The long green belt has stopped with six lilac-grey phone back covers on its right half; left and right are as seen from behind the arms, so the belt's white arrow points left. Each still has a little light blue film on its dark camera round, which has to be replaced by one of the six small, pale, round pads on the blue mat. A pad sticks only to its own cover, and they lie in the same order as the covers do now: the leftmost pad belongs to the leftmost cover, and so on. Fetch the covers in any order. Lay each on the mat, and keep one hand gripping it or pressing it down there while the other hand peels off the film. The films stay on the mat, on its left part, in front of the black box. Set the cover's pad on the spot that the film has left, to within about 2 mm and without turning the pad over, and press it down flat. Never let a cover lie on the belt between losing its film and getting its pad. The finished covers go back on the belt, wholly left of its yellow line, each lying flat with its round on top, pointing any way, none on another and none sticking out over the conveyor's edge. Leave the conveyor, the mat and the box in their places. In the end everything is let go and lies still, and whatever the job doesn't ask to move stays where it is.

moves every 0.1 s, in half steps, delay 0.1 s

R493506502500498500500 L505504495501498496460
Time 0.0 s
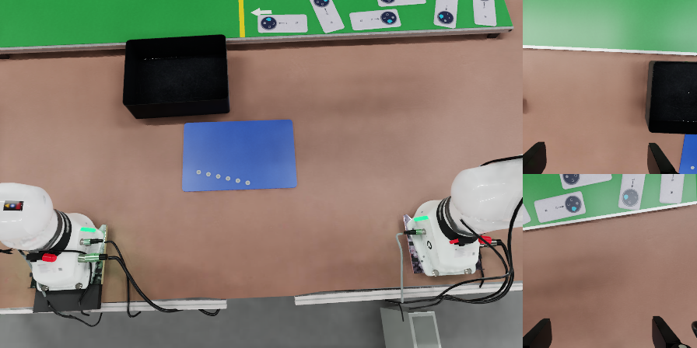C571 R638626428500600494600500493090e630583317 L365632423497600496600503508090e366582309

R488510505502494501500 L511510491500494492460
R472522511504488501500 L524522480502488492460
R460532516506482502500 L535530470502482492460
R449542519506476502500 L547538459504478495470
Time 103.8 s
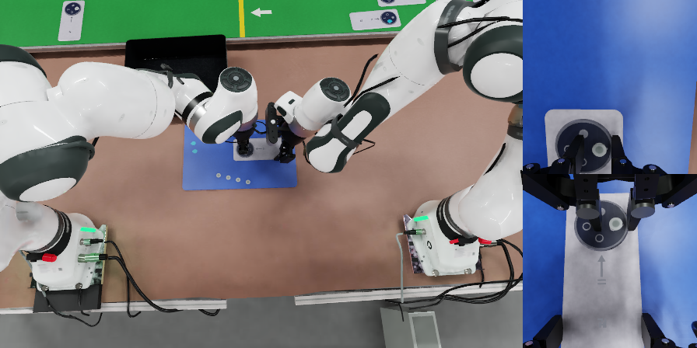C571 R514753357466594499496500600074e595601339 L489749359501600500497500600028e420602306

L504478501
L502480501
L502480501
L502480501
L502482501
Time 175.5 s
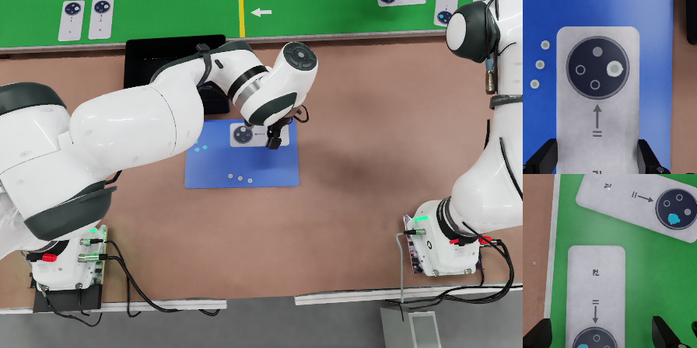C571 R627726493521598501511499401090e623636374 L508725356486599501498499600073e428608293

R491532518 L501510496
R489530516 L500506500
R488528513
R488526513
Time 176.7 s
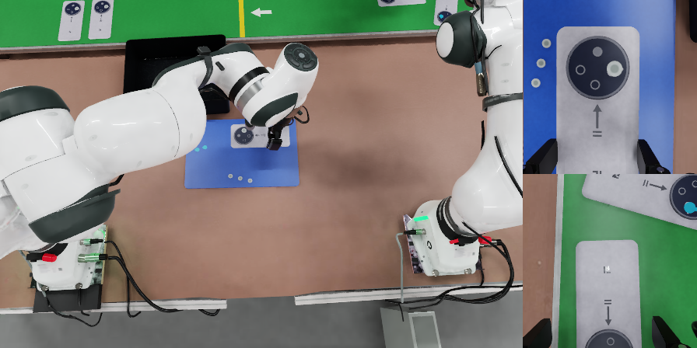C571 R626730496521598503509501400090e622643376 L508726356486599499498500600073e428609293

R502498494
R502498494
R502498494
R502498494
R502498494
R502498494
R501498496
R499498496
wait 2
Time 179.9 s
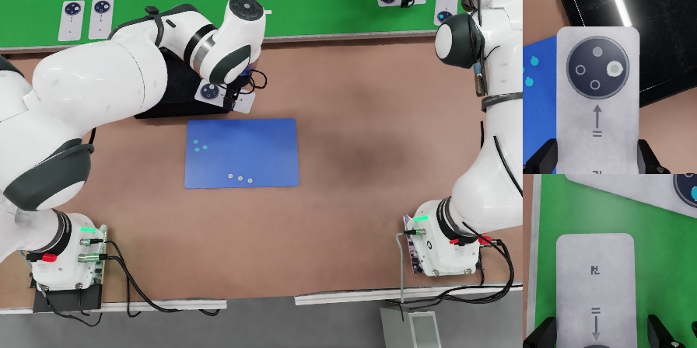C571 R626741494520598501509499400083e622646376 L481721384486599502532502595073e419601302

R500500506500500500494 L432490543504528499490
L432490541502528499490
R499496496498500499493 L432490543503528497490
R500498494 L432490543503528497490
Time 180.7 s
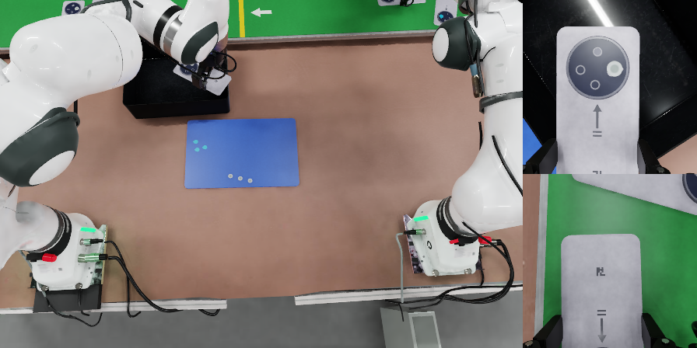C571 R626741496520598502508500400074e622649377 L463721401487599505553502585073e414598308

R500494494 L437490540502528499490
R500490494 L437490540502528499490e450474523
R500478494 L437490540502528499490e450476523
R499464496 L439490539503530497490
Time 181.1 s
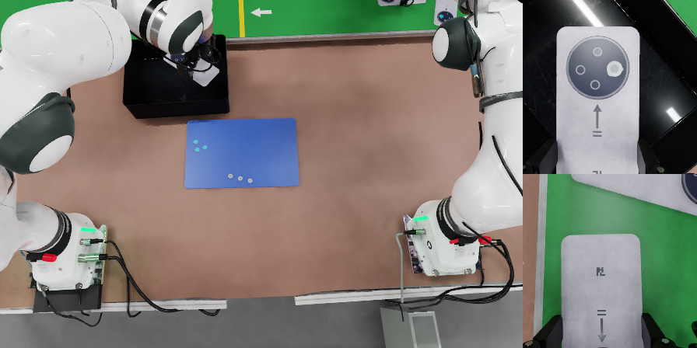C571 R626741496520598502508500400074e622649377 L454722409488599507562502579073e412598312

R499444498 L442488538503530497490
R499428498 L444488536505530497490
R499428498 L446488537505528497490
R497438495 L448490535505528497490
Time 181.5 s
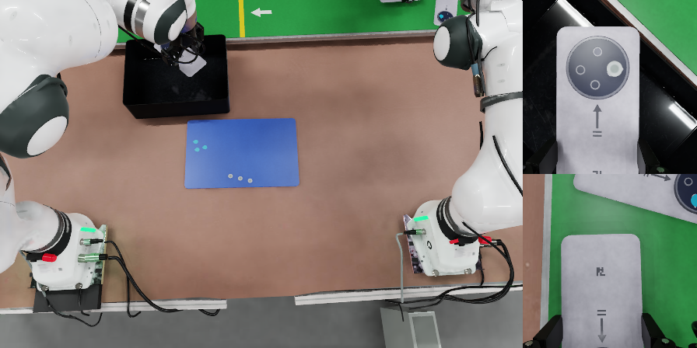C571 R627734496521598501507500400074e622647376 L443721419489599508571502570073e408597317

R497458495 L448490537504530499490
R497476495 L448492537502530499490
R497486495 L447490539502528499490
R497490495 L451490542503528497490
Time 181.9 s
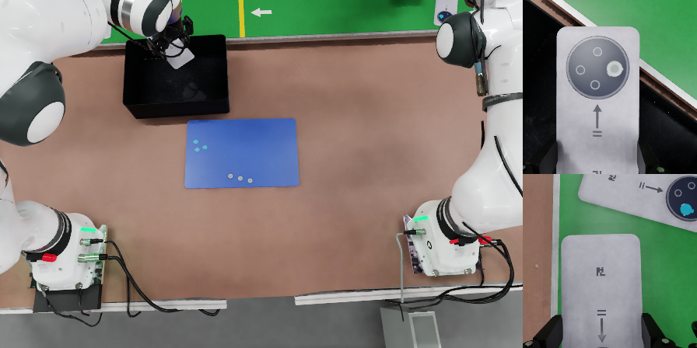C571 R627730496521598501507500400074e622645376 L435722425490599509578502562073e406597320

R497490495 L454488545505528497490
R499490496 L457488548505528497490
R499490496 L459490549503528497490
R499490496 L459492549503526497490
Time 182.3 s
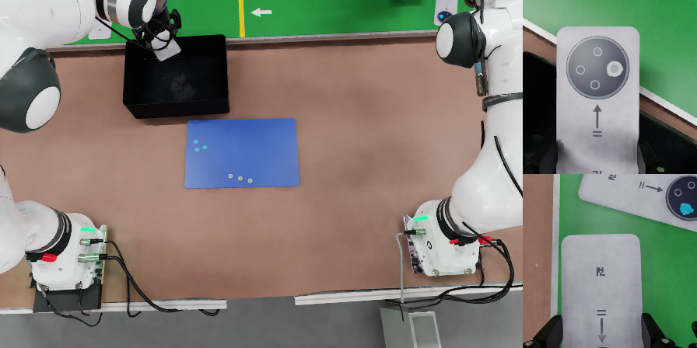C571 R626730496521598501507500400074e622644376 L426721432491599510585502552073e403598324

R501494496 L460494553503526497490
R501496496 L460496555503526497490
L461500558503526497490
L461504558503526497490
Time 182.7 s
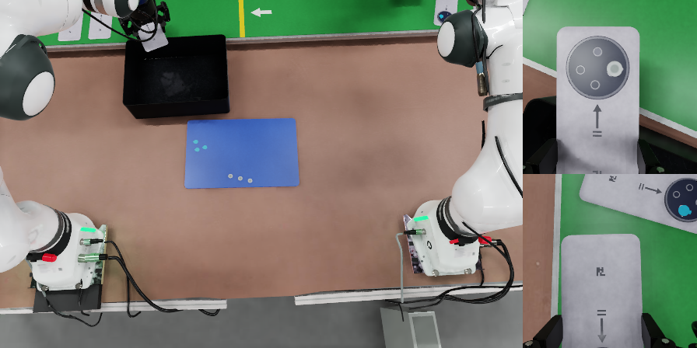C571 R626729495520598501508499400074e622643375 L416720441493599511592502540073e399598329

L460506559503524497490
L460506559502524499490
L460506561502524499490
L462504560502526499490
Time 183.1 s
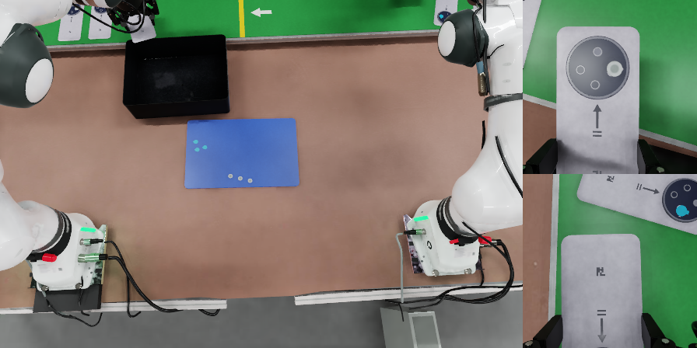C571 R626729495520598501508499400074e622642375 L408720448495599512595501531073e397600333

L462504560502526499490
L460504559501524498490
L461508558501524498490
L461512558501524498490
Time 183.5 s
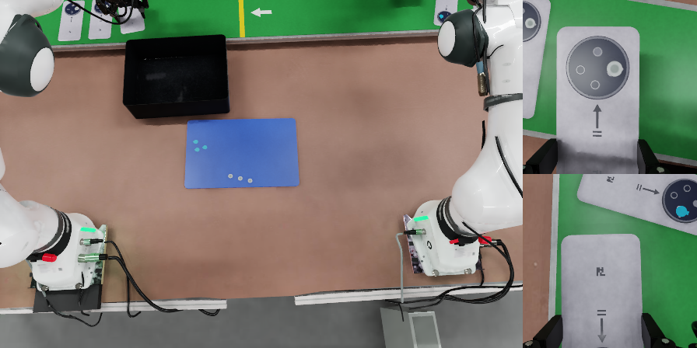C571 R626729495521598501508499400074e622642375 L400720456497599513598501519073e394603338

L466528555501522498490
L471542552501520498490
L482558541500516500490
L491566531500512500490
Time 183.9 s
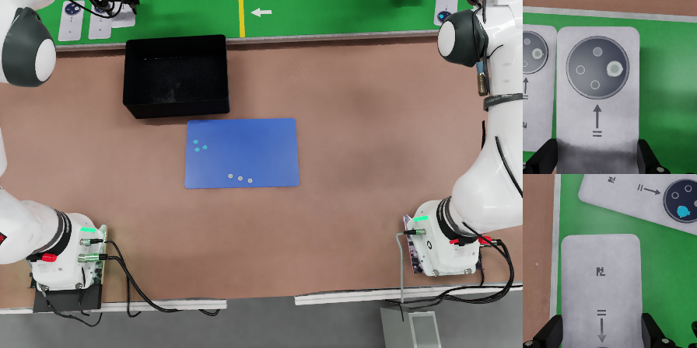C571 R626729495521598501508499400074e622642375 L391725463498599513600501509073e392608345

L504554524502508499490
L511546520504506499490
L512536516505504497490
L513530514505504497490e492514514
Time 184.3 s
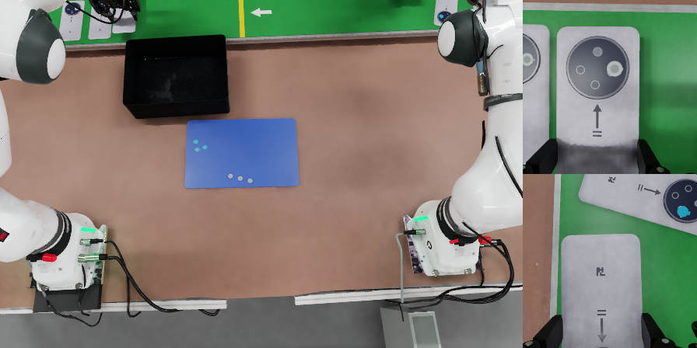C571 R626729495521598501508499400074e622642375 L390733464498599511600501506073e392613349

L511522513505504497490
L509518513507504498490
L507516512506504500490
L507516512506502500490
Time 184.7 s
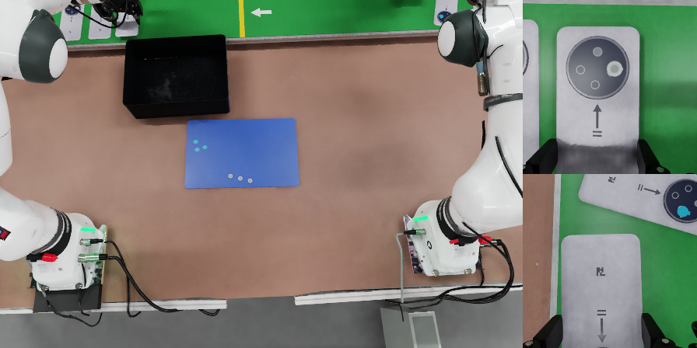C571 R626729495521598501508499400074e622642375 L391737465499599511600500506073e391615351

L507518510
L507518510
L507516510
L509510511
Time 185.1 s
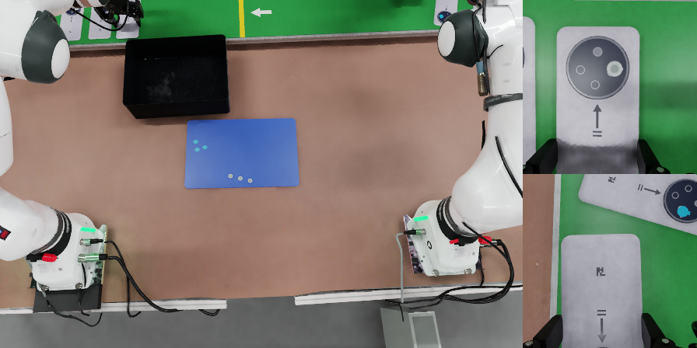C571 R626729495521598501508499400074e622642375 L391739465499599512600501506073e392616351

L509506511
L509506511
L509506511
L508504508
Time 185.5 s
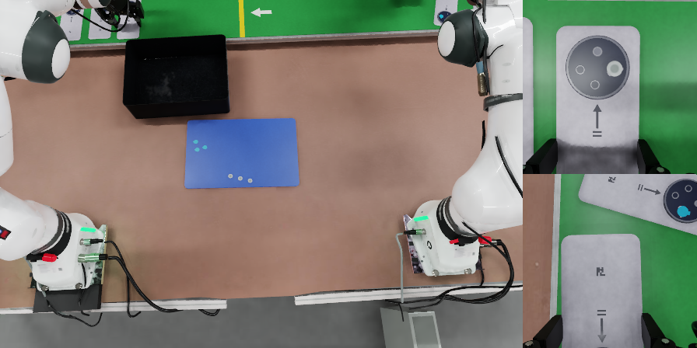C571 R626729495521598501508499400074e622643375 L391740465499599512600501506073e391616352

L505502504
L505500504
L505500504
L505500504
L505500504
L505500504
L503500503
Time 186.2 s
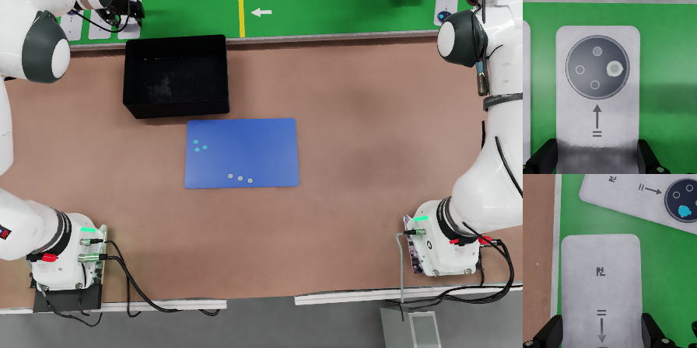C571 R626729495521598501508500400074e622643375 L391740466499599513600500506073e391617352

L503500503
L503500503
L503500503
R494500492 L505500504502502501517
R490500485 L505500504502502501517
R476498468 L505498504502502501517
R462496450 L504498501500502500507
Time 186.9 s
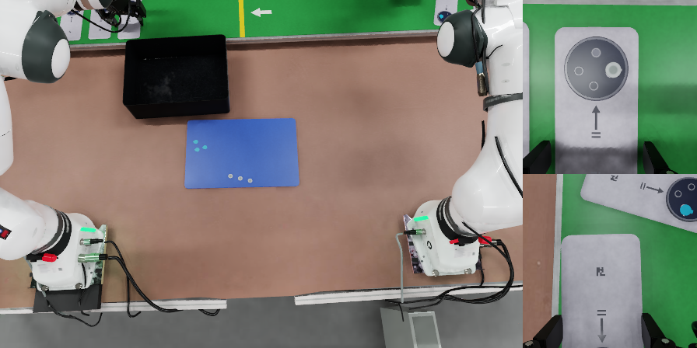C571 R626729496520598502509500400074e621642375 L392740466499599514600500506086e391617352

R448490427 L498486499
R441482408 L494474498
R437476393 L494464498
R454476404 L495464495
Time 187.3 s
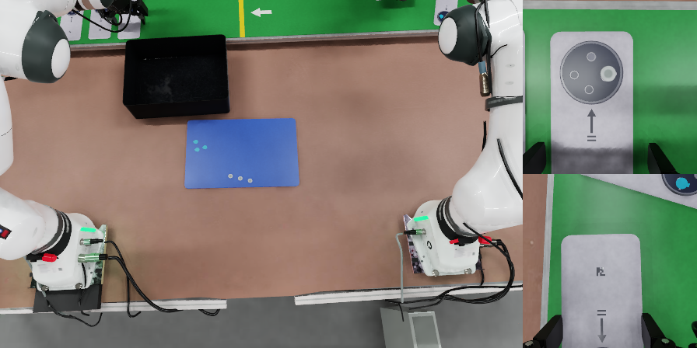C571 R616731490519598503510501400074e618634372 L392739468500599515600500505090e391617352

R457478401 L498444485
R458482399 L499426475496496501500
R451488395 L499406468493496502500
R460488408 L497416466493494502500
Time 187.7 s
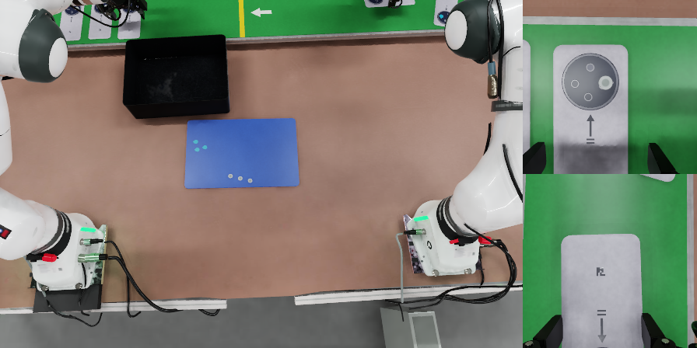C571 R608730481519598502509500400074e615624367 L393733469501599516600498505090e391615351

R461488410 L500426456493490504460
R462486412500502494490 L500440448492486506460
R456486406 L504456433492482506460
R449486400502502494490 L509466424492478506460
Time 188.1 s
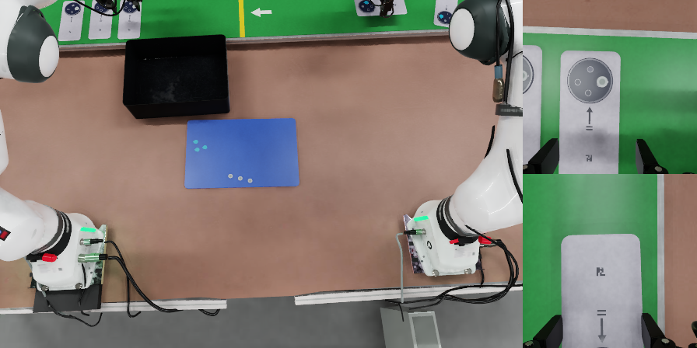C571 R602730473518598501508500400074e613618363 L395725468502599516600497508063e390610347

R444486395502500494490 L511470416492476506469
R461484410502500494490 L505476424492480506474
R463484409502498492490 L505478424492480506490
R462484406502498492490 L502482426494478507500
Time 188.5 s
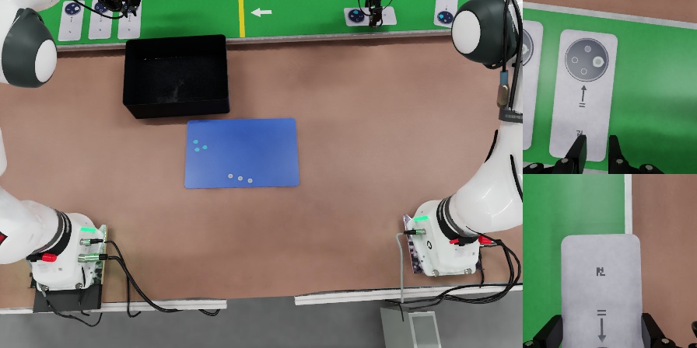C571 R592730463518598500506499400074e610612358 L399723461500599514598497517023e392606343

R454486400502498492490 L503484422495476505500
R462486412502498494490 L501486430495480505500
R459484409502498494490 L503484430496480505500
R457484409502498494490 L503484430496478505500
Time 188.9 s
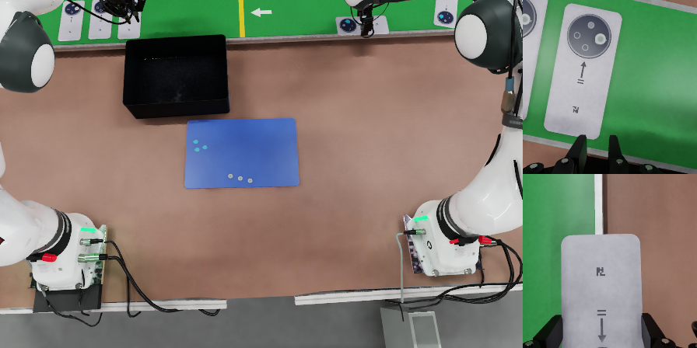C571 R585730454518598500506499400074e608608354 L401723456499599512597498525023e394604340

R451484403502498494490 L506484427496476505500
R460486414504496495490 L504484435496480505500
R459486411504496495490 L504484435497480503500
R457486409504496495490 L503486432497478503500
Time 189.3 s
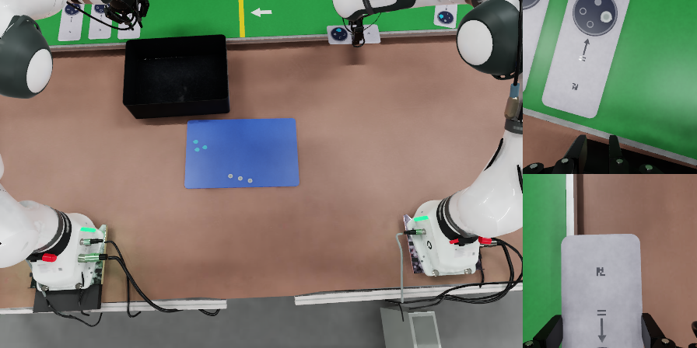C571 R577730446518598500505499400074e605605350 L404723450498599510594498534023e395602336

R451486401504498495490 L504486428499476504500
R462484414504496495490 L500486435499480504500
R459484411504496495490 L504484433499480504500
R459484411504496495490 L505484431497478503500
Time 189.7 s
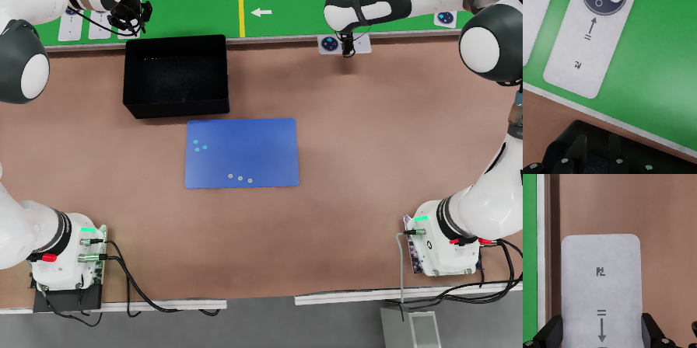C571 R568730435518598499505498400074e603602345 L408723444497600509590498543023e395599333

R452484403504498495490 L506484427497476503500
R463486417504496495490 L501486436497480503500
R467484420505496495490 L501486438497482503500
R470484423505496495490 L501486438499482504500
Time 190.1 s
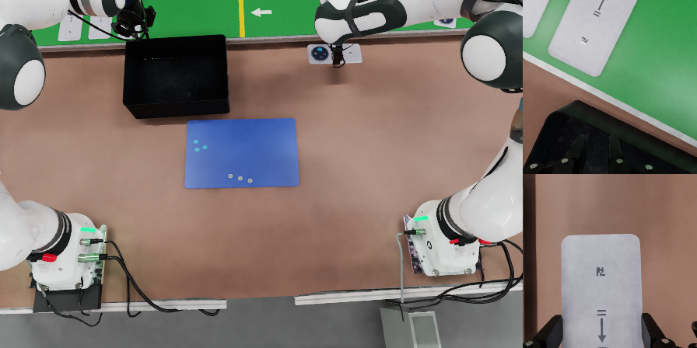C571 R561730427518598499504498400074e602600342 L410723438497600508587499550023e396597330

R467486418505496495490 L501486436499480504500
R464486415504496495490 L504486435499480502500
R460486412506496493490 L504486433498480501500
R460486414506496493490 L504486433498480501500
